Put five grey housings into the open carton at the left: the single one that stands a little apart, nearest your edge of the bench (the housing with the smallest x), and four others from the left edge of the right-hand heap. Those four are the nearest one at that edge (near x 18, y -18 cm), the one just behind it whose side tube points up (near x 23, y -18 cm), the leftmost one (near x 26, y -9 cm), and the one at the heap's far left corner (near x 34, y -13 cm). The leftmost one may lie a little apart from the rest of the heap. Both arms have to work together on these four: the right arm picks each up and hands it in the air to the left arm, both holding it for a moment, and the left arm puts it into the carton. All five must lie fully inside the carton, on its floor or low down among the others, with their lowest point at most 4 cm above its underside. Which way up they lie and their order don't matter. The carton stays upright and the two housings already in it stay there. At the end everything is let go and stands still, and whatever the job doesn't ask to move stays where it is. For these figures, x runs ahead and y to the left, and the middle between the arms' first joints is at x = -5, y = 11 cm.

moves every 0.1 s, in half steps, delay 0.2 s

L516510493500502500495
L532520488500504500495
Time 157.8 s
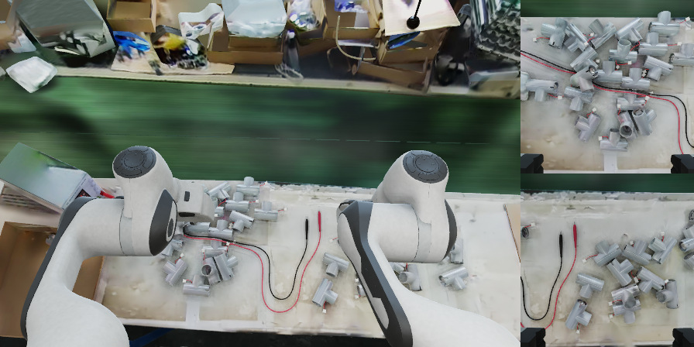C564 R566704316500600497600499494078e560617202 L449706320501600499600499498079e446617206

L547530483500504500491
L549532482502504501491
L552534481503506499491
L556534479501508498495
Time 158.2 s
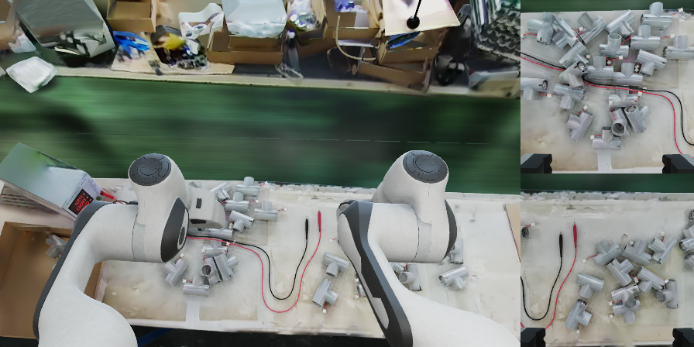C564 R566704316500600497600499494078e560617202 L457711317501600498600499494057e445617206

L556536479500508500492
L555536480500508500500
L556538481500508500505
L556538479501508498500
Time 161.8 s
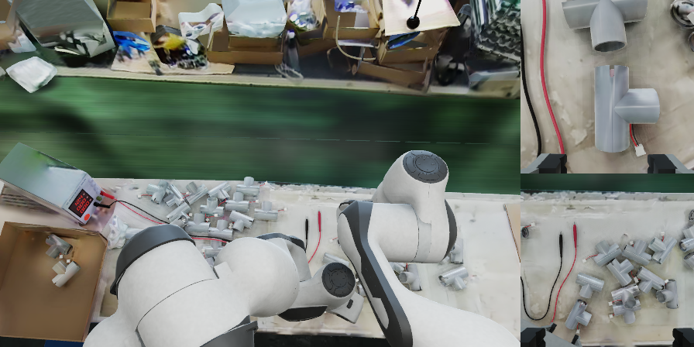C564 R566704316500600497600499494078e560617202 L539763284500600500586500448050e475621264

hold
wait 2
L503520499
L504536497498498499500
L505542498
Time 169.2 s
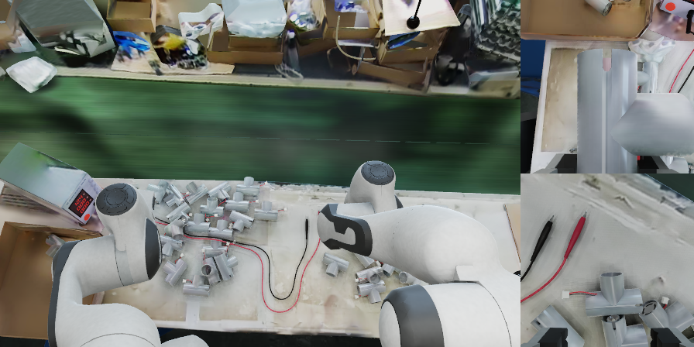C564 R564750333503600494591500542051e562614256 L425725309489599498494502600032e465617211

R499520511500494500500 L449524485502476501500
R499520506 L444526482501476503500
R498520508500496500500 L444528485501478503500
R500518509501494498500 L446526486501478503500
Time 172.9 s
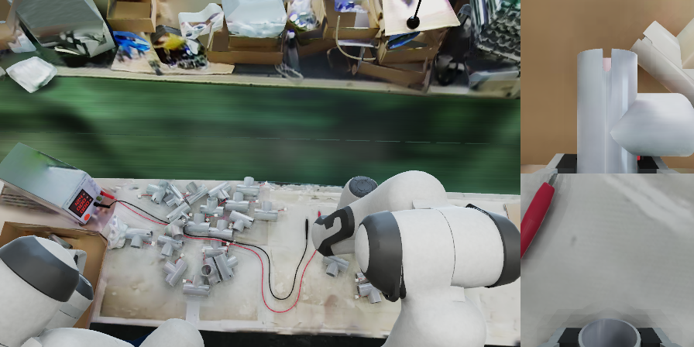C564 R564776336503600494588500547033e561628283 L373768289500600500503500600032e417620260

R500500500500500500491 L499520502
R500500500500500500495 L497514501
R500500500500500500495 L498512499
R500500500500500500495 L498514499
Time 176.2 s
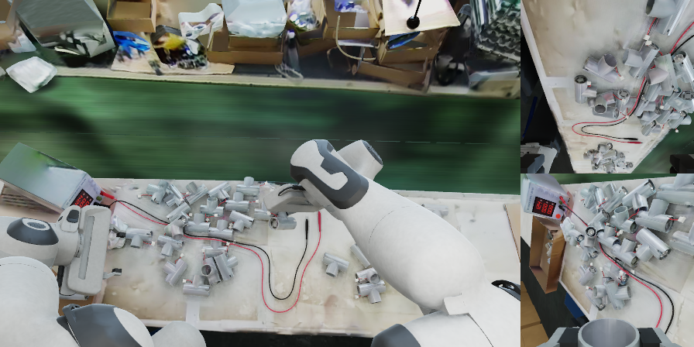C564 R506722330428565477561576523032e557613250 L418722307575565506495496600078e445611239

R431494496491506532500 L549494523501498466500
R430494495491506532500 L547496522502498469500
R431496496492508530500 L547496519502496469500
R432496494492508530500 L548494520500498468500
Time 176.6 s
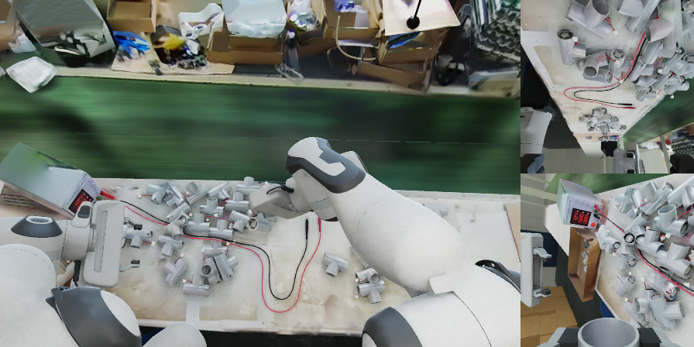C564 R493720329415548477545588516032e556614255 L428720311587548508493497600078e441611244

R430496493490506531500 L548498520500498468500
R430496493489506533500 L547500522502498469500
R460498498495504518500 L527500513501498482500
R466498499498504515500 L525500509500500484500
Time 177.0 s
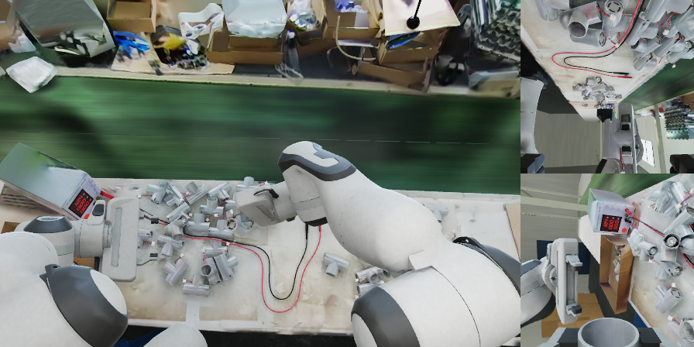C564 R479720327406526479525597507032e554616262 L438719315596526510490498600078e435613251

R464492498496504519500 L525496509499500481500
R455496495493504521500 L532500513500500479500
R474504497497502510500 L516506509500500491500
R481496501499502506500 L510498506499500493500
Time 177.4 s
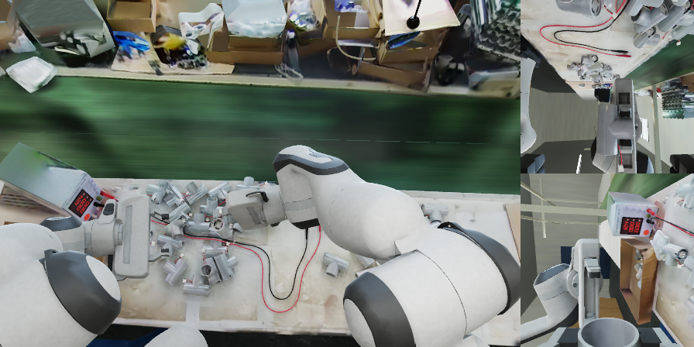C564 R469719326402510481510599502032e552619268 L445719317599510511489499599078e432614256

R480494498498500508500 L511498504499500493500
R477498496497500510500 L515502506498500492500
R482500499498502508500 L515504506498500495500
R486498501 L511500504498500495500
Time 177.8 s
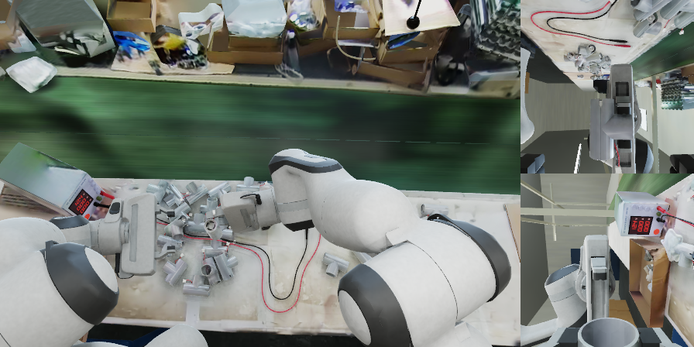C564 R465719326402505482505600501032e551621271 L448719319599505511489499599078e430616259

R484496496500500504500 L510500503498500495500
R483498497499500506500 L510502503499500493500
R484500500497502505500 L510502503
R491502500 L506502501
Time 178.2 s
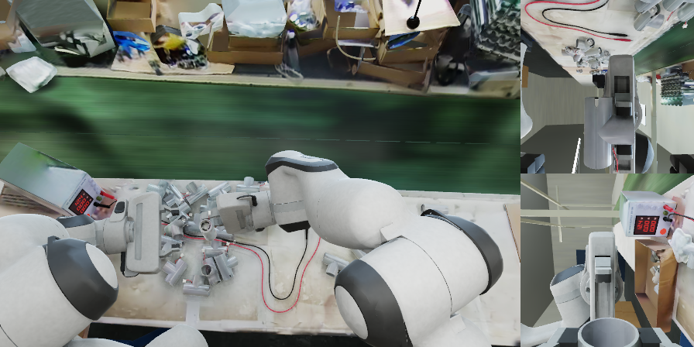C564 R463719326402502483502600500032e550622272 L450718320599502511489500599078e430616260

R497498498
hold
hold
hold
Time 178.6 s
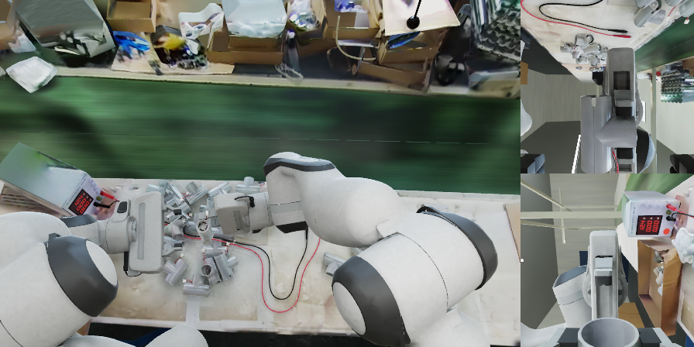C564 R461719326401500483500600500032e550622274 L451718320599500511489500599078e429617261

hold
R488498498 L515502502499498497500
R476498498 L528504504499496497500
R471500498 L532506504499494497500
R482502499 L517504503
R490502501 L511500501
R488502500 L512500502
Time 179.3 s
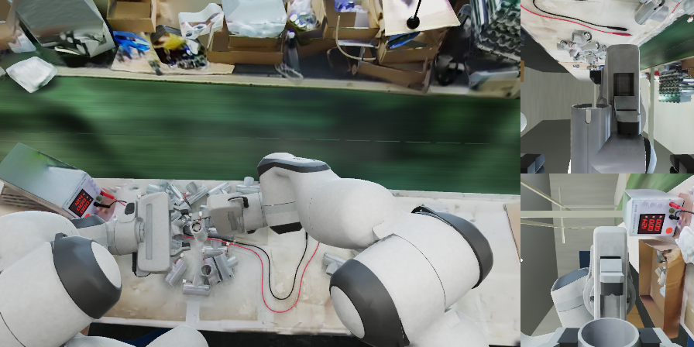C564 R458718325401500483500600499032e549623273 L456719320599499514486501599078e430616261

R485502498 L517500503
R485502498 L517500503
R487500499 L514500503
R486500501 L514500503
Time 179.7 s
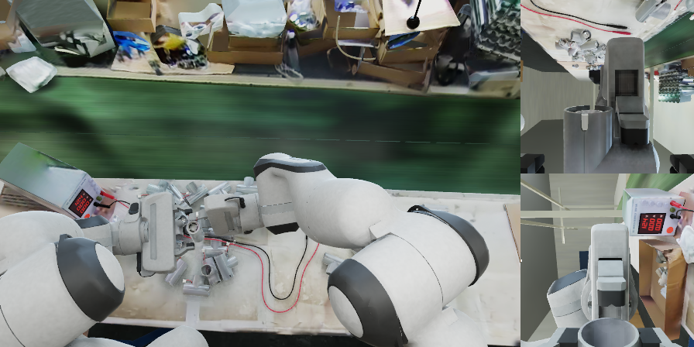C564 R456719325401500483500600499032e548623274 L458719321599499514486501599078e431616261

R488502500 L510500503
R495502502 L503500502500498500495
L500500500500498500495
L500500500501498498491
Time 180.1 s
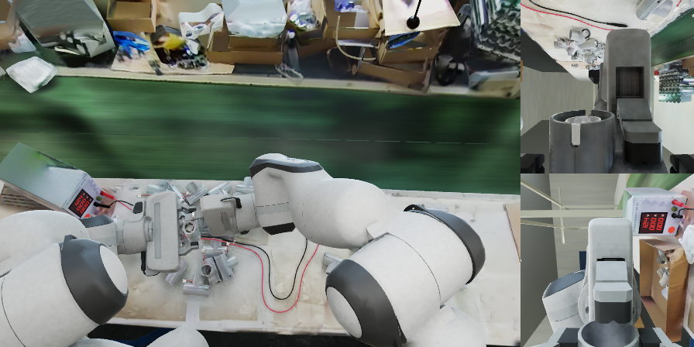C564 R454719325401500483500600499032e547623274 L461719321599499514486501599073e432616261

L500500500501500498491
L500500500500500500495
L500500500500500500491
L500500500500500500491
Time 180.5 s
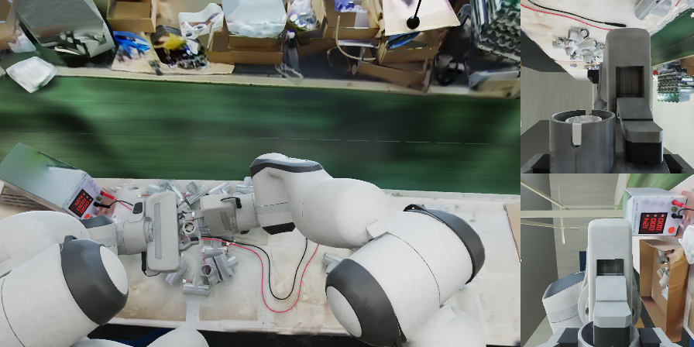C564 R454719325401500483500600499032e547623274 L461719321599498515485500599059e432616261

L500500500500500500491
L500500500500500500495
R500502500500500500521 L500500500500500500495
R500502500500500500521 L500500500500500500495
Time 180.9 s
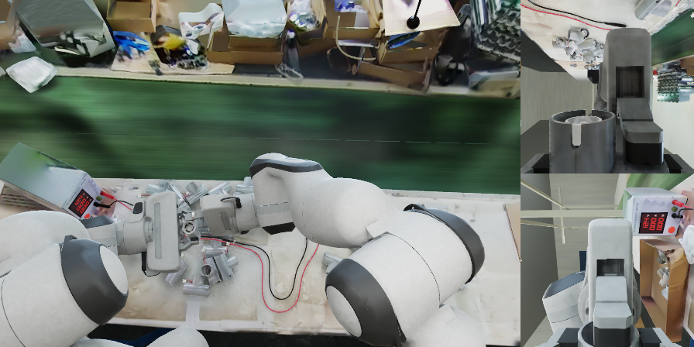C564 R454719325401500483500600499032e547623274 L461719321599499515485500599055e432616261

R520500502500500500514 L481500496500500500506
R538500505 L462500495
R559500506501498498500 L442502493499500502500
R561502502501498494500 L440506492497500505500
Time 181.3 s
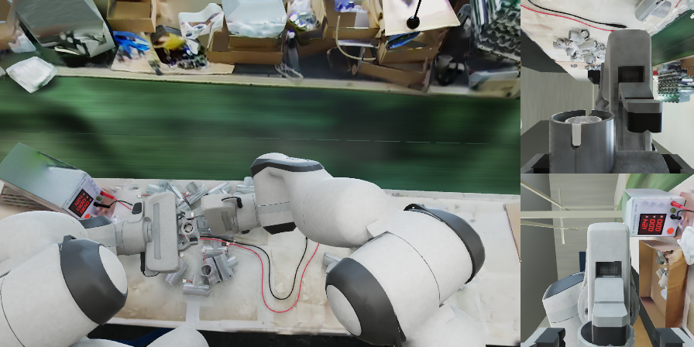C564 R457719326401500484500600499050e548623274 L457719321599499515485500599055e431616261

R562504496502496488500 L441510490496498511500
R562506491503496483500 L440512489496498516500
R565512491502496480500 L438516488494496519500
R566514489500496479500 L437518490493496521500
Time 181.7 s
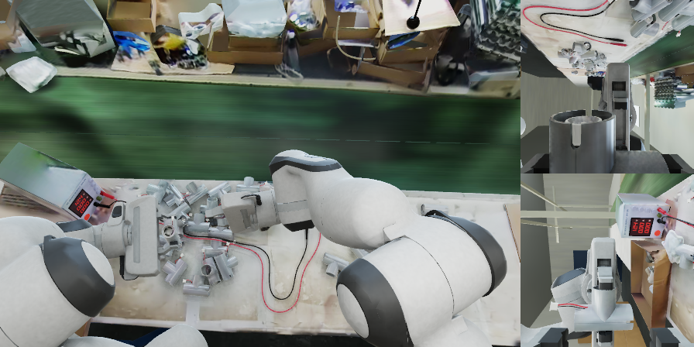C564 R470720326402508482508600501050e552621271 L445721318598507516484501599055e428616260

R564518483501494478500 L438520488492496523500
R565518482502494476500 L439522486492498523500
R564518481503494474500 L439522486492496523500
R564518481503496474500 L438524488492496523500
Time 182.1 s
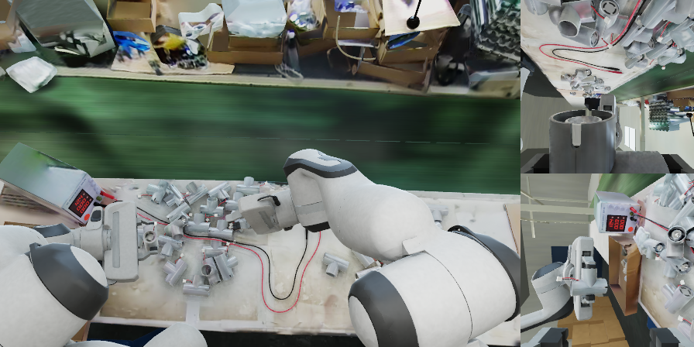C564 R481724325405522480522598503050e554618265 L433725316596521518481504598055e428616257

R564520481503496474500 L438522488492496526500
R564522481503494474500 L438522488491496527500
R565520482501494473500 L439522486490494526500
R564518483502496471500 L440522484490494526500
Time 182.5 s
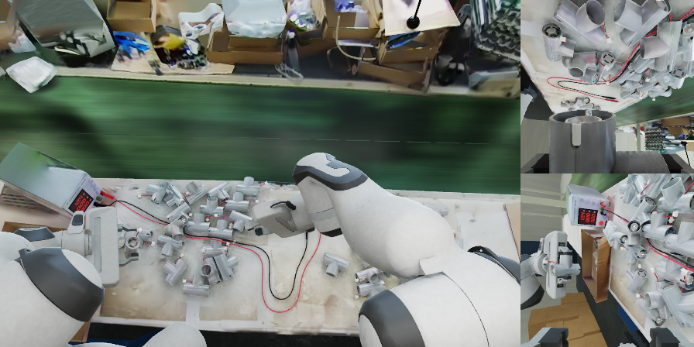C564 R496729321412542478542591507050e557615257 L418731313589542519477506597055e428615255

R565518479502496471500 L439524486491496527500
R563520478502494471500 L440522489491496529500
R565520482502494471500 L438522488491494529500
R566520484503494470500 L436522487491494529500
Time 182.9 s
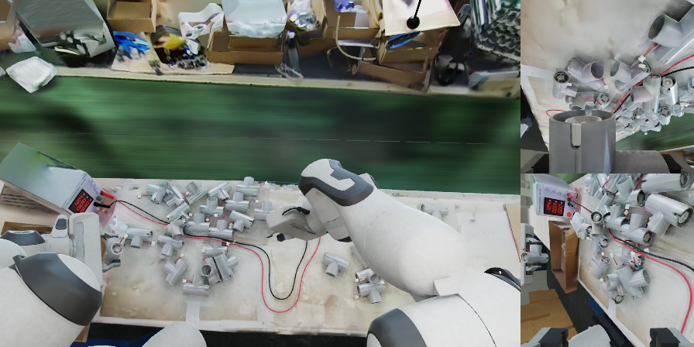C564 R508733318422558476557582510050e558613252 L407736310580558519472507596055e428615253

R565520482503494470500 L437522485490494526500
R565520479503494470500 L439524486490496526500
R566520480502496471500 L438524488491496527500
R565520482502496471500 L438526488491494529500
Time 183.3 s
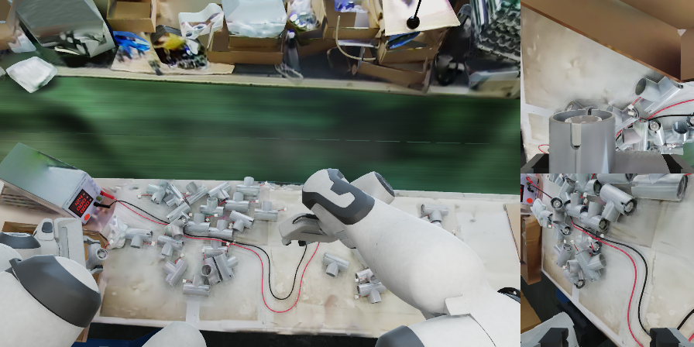C564 R521737315437574475573567515050e558612246 L393740307565574517467508594055e428615252

R565520482504494472500 L436524487491494529500
R565520482503494470500 L437524485490496526500
R566520480502496471500 L439524486491496525500
R565520482502496471500 L436524487490494526500
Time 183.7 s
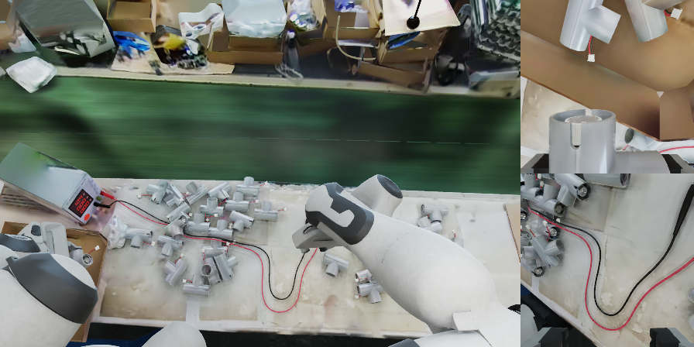C564 R537742311457587475585548519050e559611242 L379746304546588513462506592055e426615253

R565520482504496472500 L436524487491494527500
R565520482504494472500 L436524487491496525500
R565520482503494474500 L436524487492496523500
R567520483503496474500 L435524489492496523500
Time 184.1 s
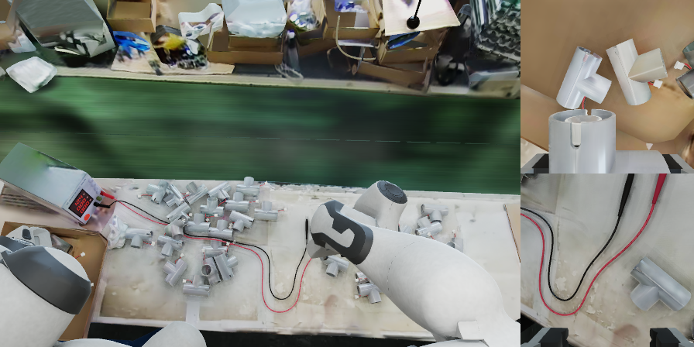C564 R548746309473593476592532523050e559611240 L367750301530595509458504591055e423617256

R566520484502496476500 L438524488492496523500
R565520482502496476500 L438524488492496523500
R559520485503498479500 L441522490494496519500
R549518486503498483500 L450518490497496514500
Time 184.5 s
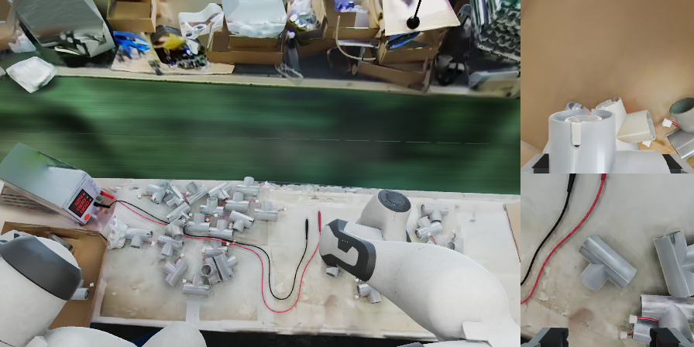C564 R562750306490597478595516526050e559611240 L354755298514599504455502589055e418619260

R538514489500498488500 L460514494496498511500
R522506494499498493500 L477506496496498507500
R519506495500498496500 L482506499
R517506494500500496500 L482506499501500503500
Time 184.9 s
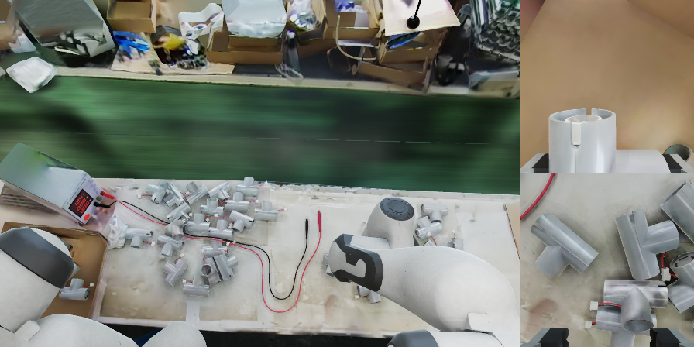C564 R572753303501598479596505528050e560611242 L344759296503600501453501588055e414623263

R523508492 L477508496
R519508495500498496500 L481508496
R514506496 L484504500499500502500
R515506494 L486504501
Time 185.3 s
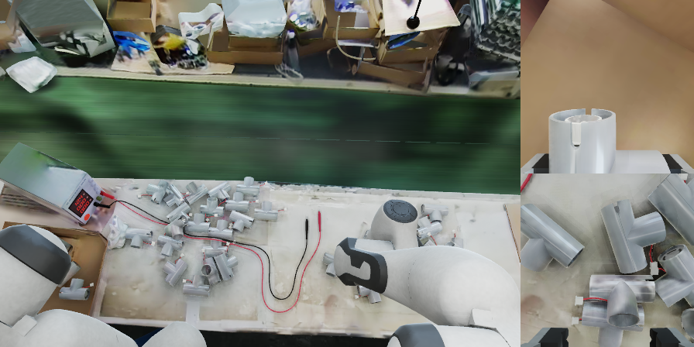C564 R575754302503598479596503528050e561611243 L341760295502600501453501588055e412624265

R515504494501500498500 L487506499498498503500
R515504494 L486506497
R507504495 L491502500
R504502497 L496500503
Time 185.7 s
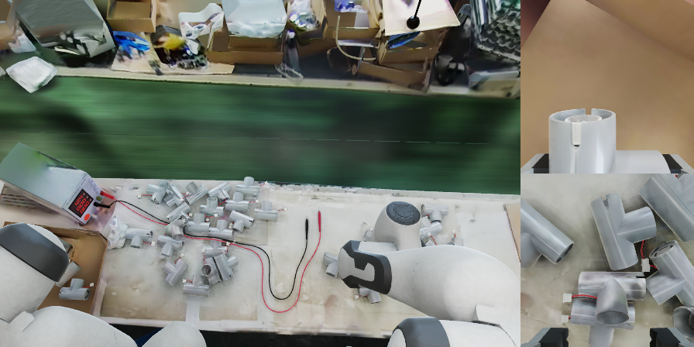C564 R578755302505598480596501529050e562612243 L338761295501600500452501588055e411625265

hold
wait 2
R501520494499500497500 L499520502
R503538490500502496500 L499540502
R501546489 L496552503
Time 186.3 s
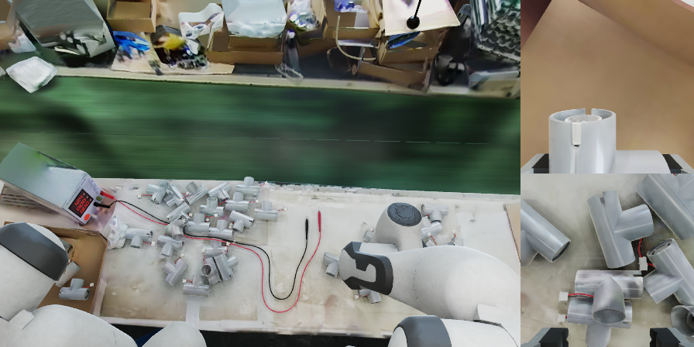C564 R578755301505598480596501529050e563612245 L338761295501600500452501588055e410626266

R502536492 L496542503
R502524497 L496526503
R501512498 L497512501
R501512498 L497514501
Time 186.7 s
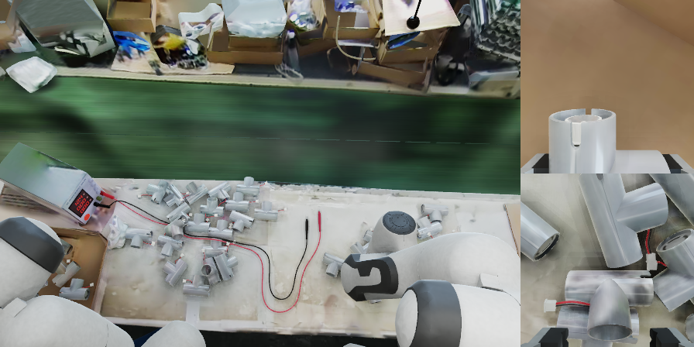C564 R579763299506598480596500528050e567613253 L338770295501600499452501588055e405630270

R501512498 L499516502
R502516497 L499518502
R503516499 L497516501
R503512499 L497514501
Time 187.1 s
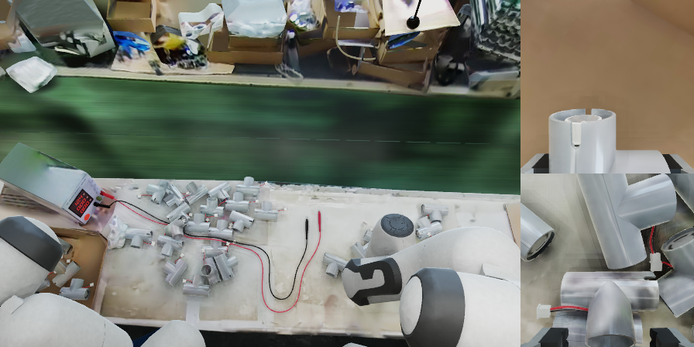C564 R579766299506598480596500528050e569615257 L338773295501600499452501588055e403632271

R501512498 L497516501
R499510497 L499512502
R500504500501500498495 L499506502502500501515
R499500502501500498495 L498500499502500501515
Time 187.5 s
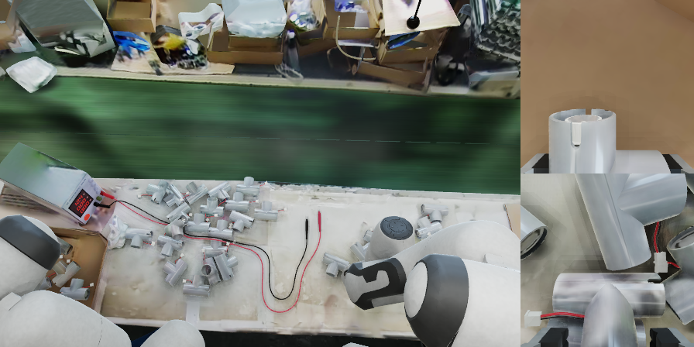C564 R579768298506598480596500528050e571616260 L337776295501600499452501588055e402634272

R500500500500500500491 L498500499502500501512
R500500500500500500491
R500500500500500500495
R500500500500500500491
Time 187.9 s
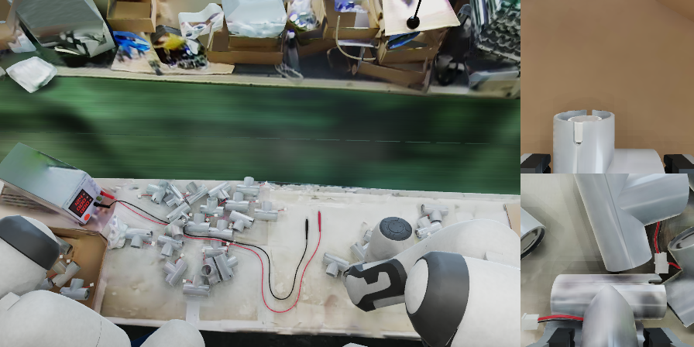C564 R579769298507598480596499528033e572616261 L337776295500600500452500588070e401634272

R498500499500500500491
R500500500500500500491
R500500500500500500495
R500500500500500500495
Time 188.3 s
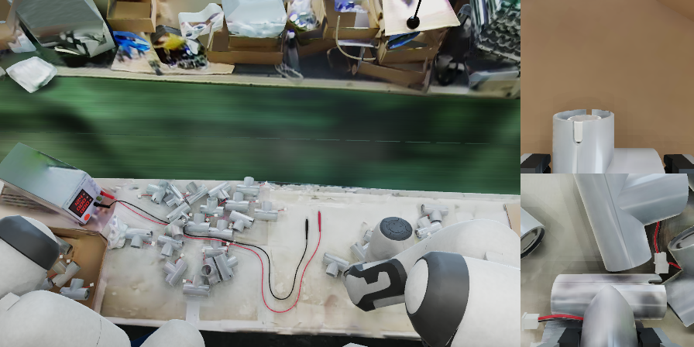C564 R579769298507598480596499528032e572616261 L337776295500600500452500588070e401634272

R500472500500500500495 L500470500
R500446500500500500506 L500442500
R494412499497498505500 L507408499501502494500
R486404497497498510500 L513400501500504488500
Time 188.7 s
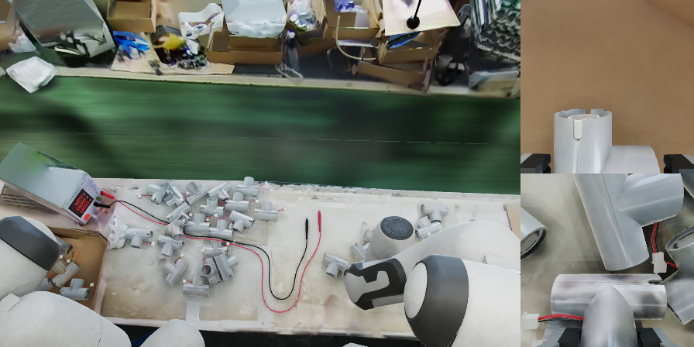C564 R580764299507598480596499528032e568615253 L337771296500600501452499588070e404631269

R459408504494500519500 L538404505501506482500
R438416509492500523500 L562412512501508478500
R419428514491500527500 L586426519501510473500
R413434515491500527500 L589434521502510471500
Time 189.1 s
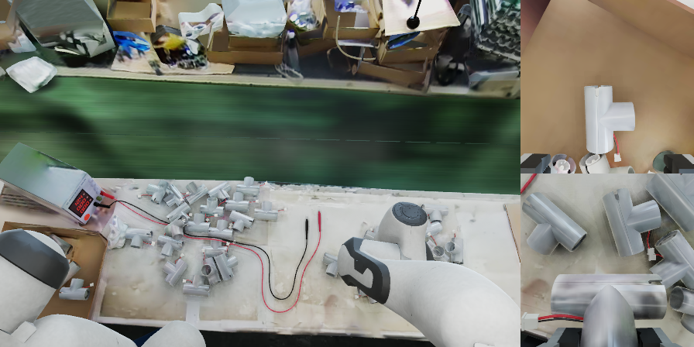C564 R574747299499597477596508529032e558611232 L342753297509600502456502590070e414622261

R411440512491500529500 L591436522502510471495
R412438514491500527500 L591436522502510471495
R420442515493500528500 L585438520502510471491
R425446511493500528500 L577444518503510470493
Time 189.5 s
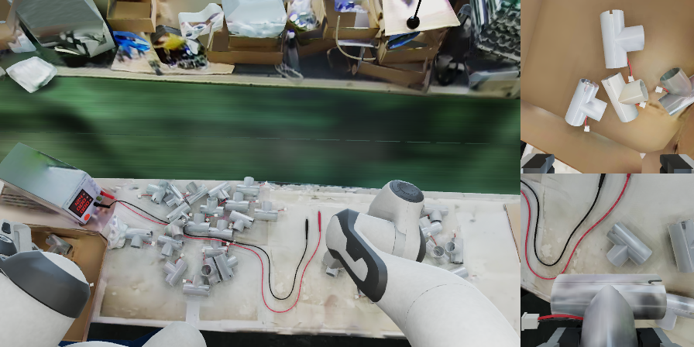C564 R556734302480594471592528527032e558612223 L361739301530595503464509593063e426615253

R435462509491500529500 L567458515505510471495
R437472510491500527500 L561466514502508471506
R438484513491500527500 L562474516502508471500
R436486512493498528500 L564478517502510471500
